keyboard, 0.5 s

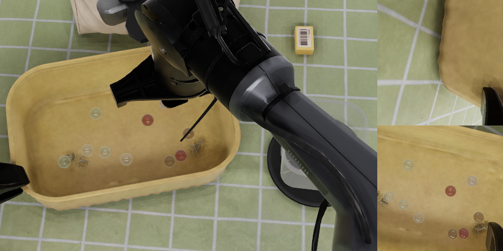R -17 762 381, -8 98 20, 92 -1 39, 6. L -191 800 292, 73 58 37, 51 -82 26, 13. Camera 865, -1 91 40, 100 1 0

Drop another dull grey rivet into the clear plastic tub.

R> d66 f1 s19 k2 q18 l4 x5 L> x1
